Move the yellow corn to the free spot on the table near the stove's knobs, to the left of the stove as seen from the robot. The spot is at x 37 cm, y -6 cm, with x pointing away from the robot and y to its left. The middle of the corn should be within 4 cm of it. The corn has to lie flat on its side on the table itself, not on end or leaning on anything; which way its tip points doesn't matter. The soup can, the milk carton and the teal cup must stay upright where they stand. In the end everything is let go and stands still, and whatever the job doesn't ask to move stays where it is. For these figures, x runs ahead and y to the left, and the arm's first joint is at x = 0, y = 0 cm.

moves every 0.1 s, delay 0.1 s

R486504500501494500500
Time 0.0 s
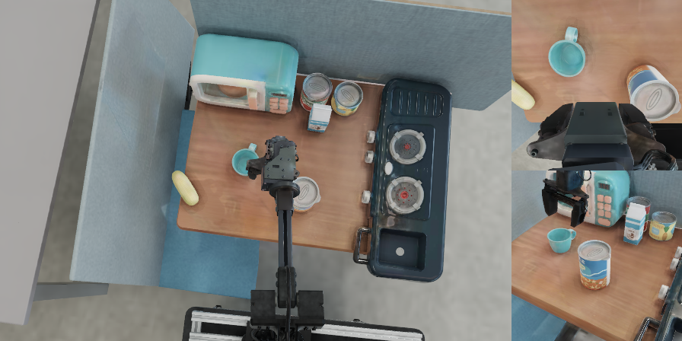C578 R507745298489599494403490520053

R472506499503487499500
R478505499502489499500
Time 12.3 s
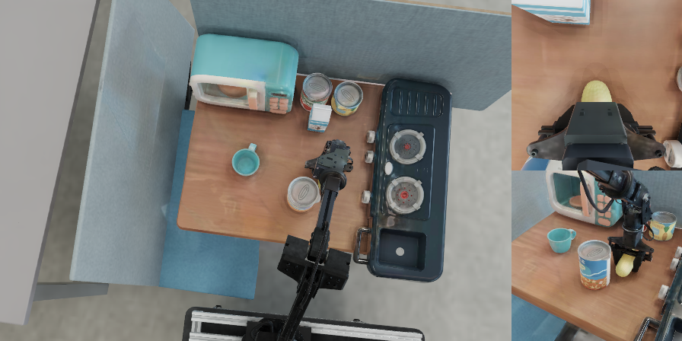C578 R539774306499600502400499509031

R499504500500501500523
R500503500500501500520
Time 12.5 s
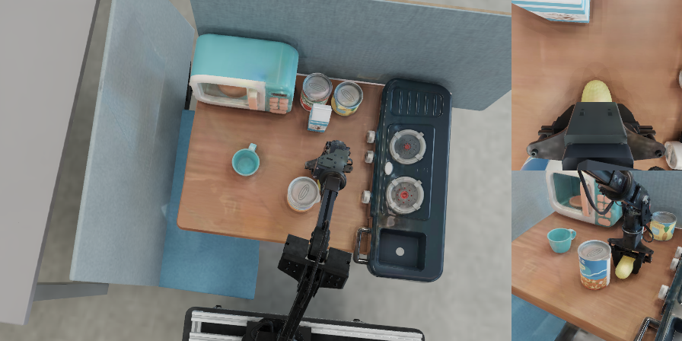C578 R539775306499600501400499510049

R499503500
R499502500
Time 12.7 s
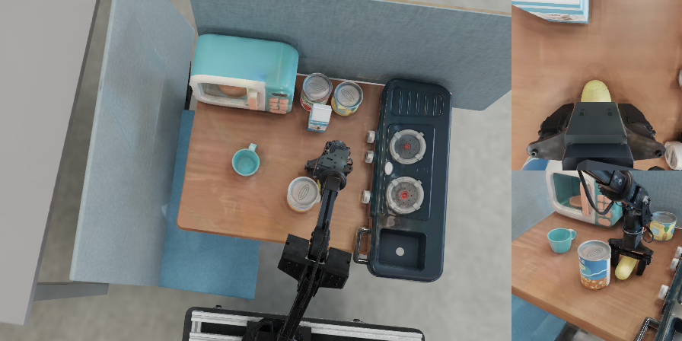C578 R539775306499600501401499510052

R499502500
hold
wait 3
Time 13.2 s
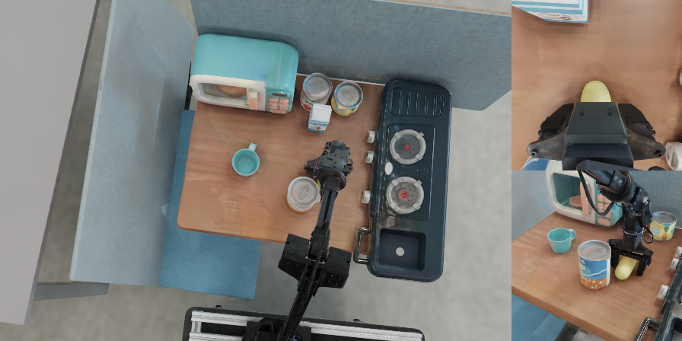C578 R539775306499600501401499510052

hold
R499490504
R497479508
R492473507
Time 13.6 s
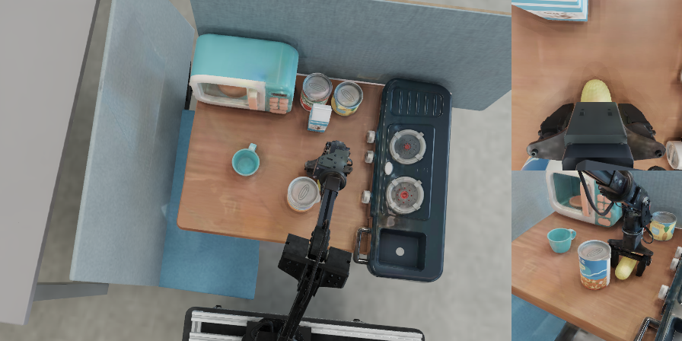C578 R539775306498600498401498512052

R488471506
R480464506
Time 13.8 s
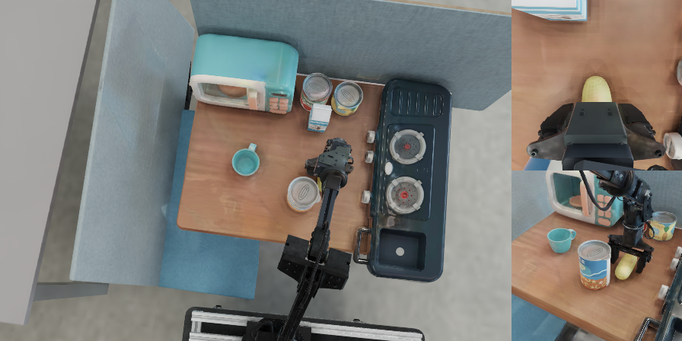C578 R539770306498600497401498514052

R473460506
R466459506502497499500
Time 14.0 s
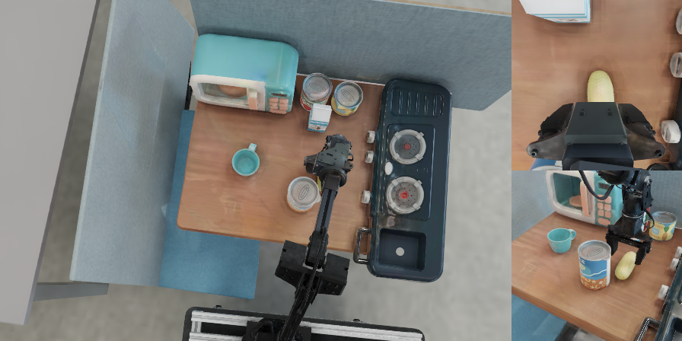C578 R535763306498600497401498515052

R463460505502497499500
R474474504502497500500
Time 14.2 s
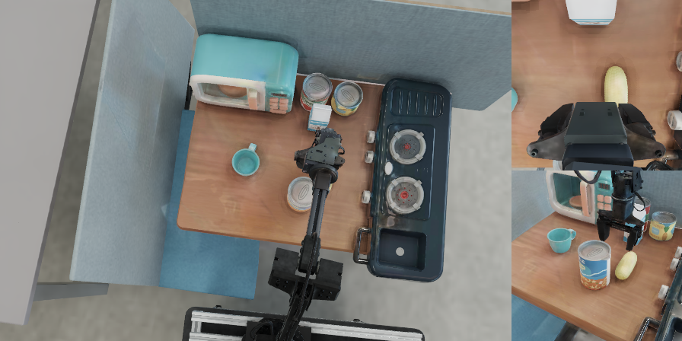C578 R529756307498600497401499515052

R487488503502497500500
R495496502
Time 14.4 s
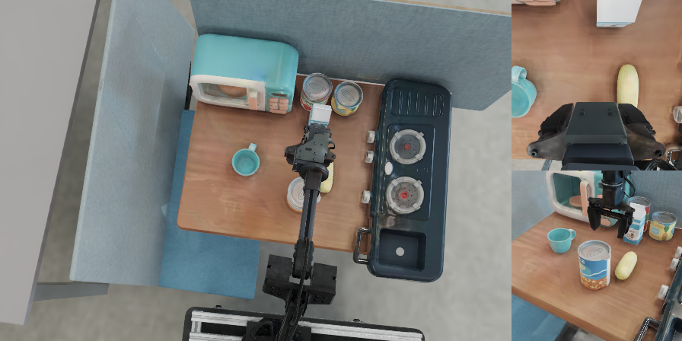C578 R526754308499600499401499514052

R497497501
R497497501
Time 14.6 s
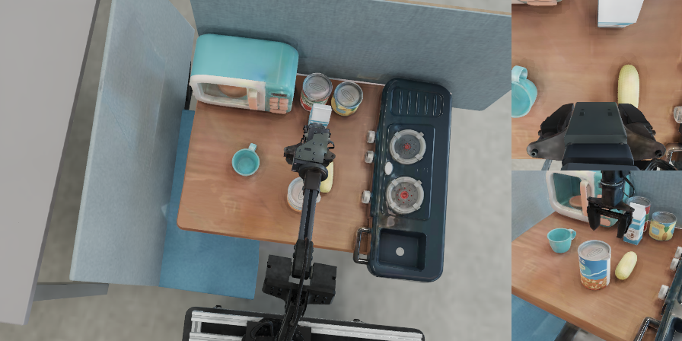C578 R526754308499600499401499513052

R497497501
R497497501
R497498500
R499498501
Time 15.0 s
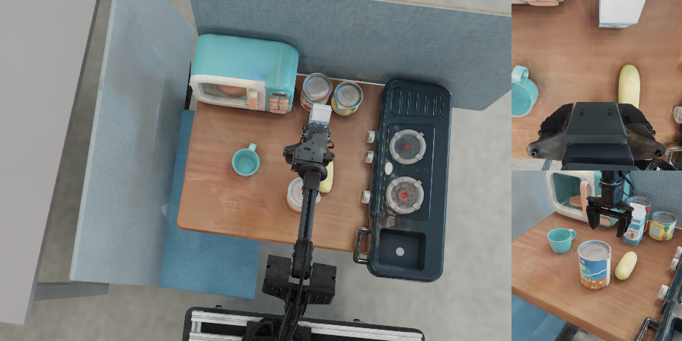C578 R526754308499600499401499513052

hold
hold
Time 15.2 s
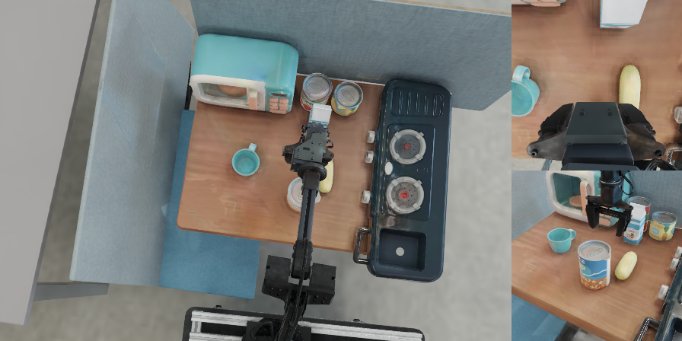C578 R526753308499600499401499513052

hold
hold
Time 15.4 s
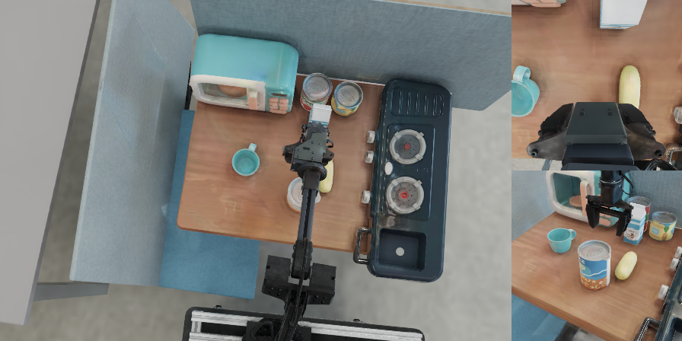C578 R526753308499600499401499513052

hold
hold
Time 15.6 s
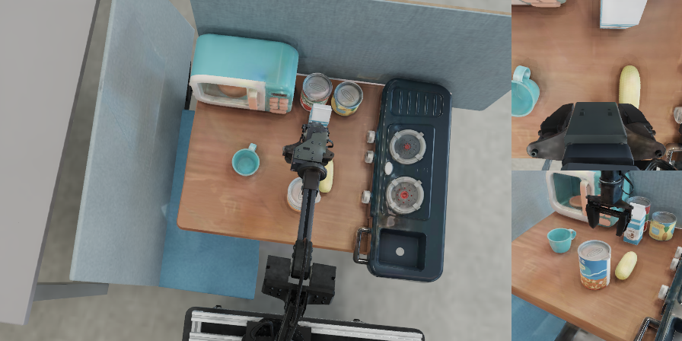C578 R526753308499600499401499513052

hold
hold
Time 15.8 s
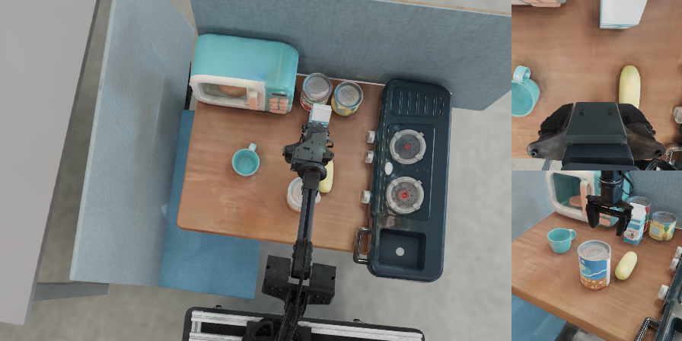C578 R526753308499600499401499513052

hold
hold
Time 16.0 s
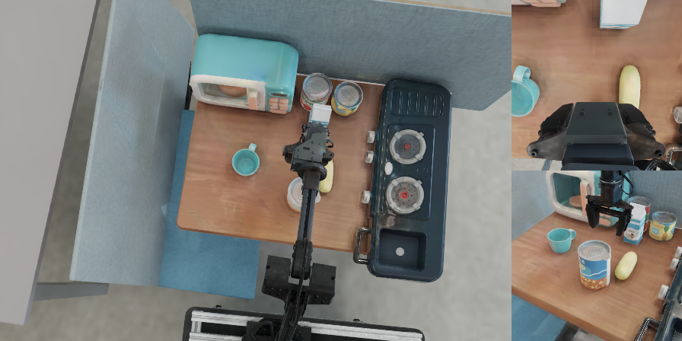C578 R526753308499600499401499513052

hold
hold
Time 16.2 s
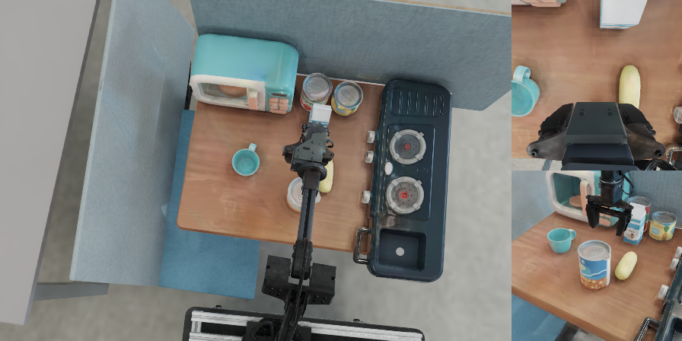C578 R526753308499600499401499513052

hold
hold
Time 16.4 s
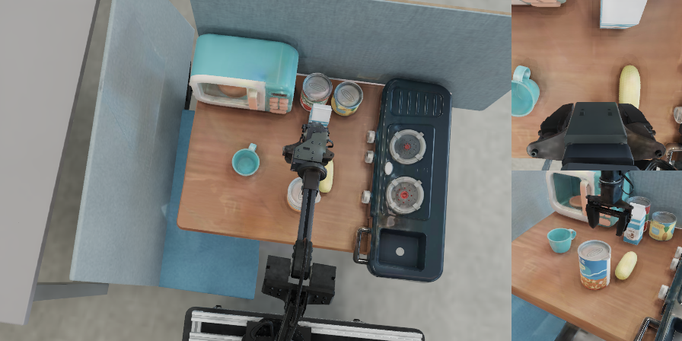C578 R526753308499600499401499513052

done
